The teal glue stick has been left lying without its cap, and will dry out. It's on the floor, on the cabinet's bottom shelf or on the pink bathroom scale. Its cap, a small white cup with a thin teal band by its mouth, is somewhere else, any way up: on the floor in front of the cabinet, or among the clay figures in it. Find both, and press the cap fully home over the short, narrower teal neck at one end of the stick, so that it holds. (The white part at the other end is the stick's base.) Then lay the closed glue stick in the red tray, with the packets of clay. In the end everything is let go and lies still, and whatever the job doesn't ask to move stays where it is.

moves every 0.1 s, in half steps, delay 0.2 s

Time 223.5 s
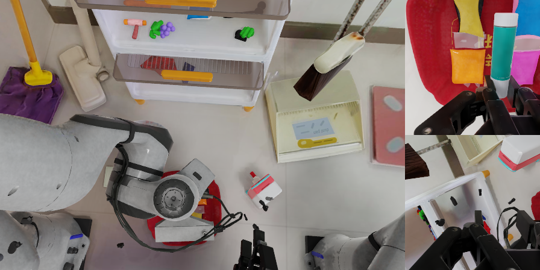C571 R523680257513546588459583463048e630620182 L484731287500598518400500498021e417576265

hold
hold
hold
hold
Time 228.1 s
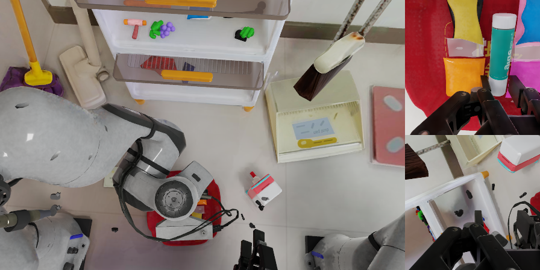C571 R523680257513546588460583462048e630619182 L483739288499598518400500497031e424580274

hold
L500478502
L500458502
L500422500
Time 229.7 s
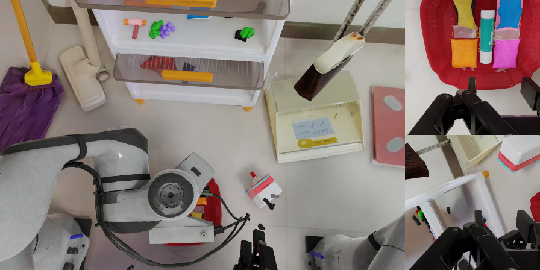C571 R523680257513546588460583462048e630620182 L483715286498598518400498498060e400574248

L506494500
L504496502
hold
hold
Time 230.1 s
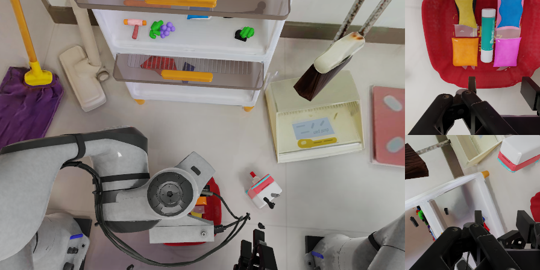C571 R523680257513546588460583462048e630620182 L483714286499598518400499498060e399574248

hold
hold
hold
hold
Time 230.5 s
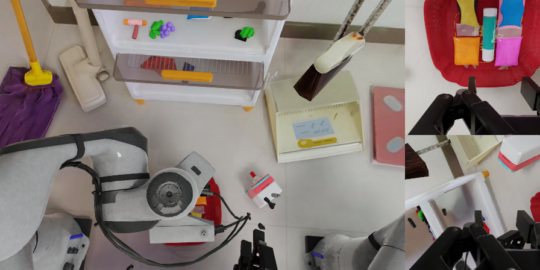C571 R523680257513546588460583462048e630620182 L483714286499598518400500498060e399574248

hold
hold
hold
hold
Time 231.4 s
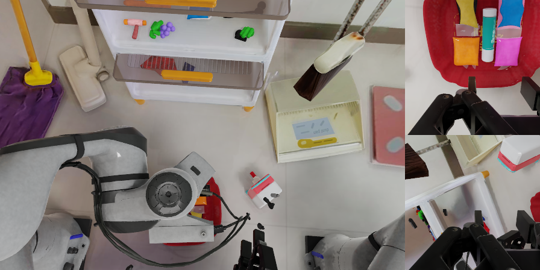C571 R523680257513546588460583462048e630620182 L483714286499598518400500498060e399574248

done
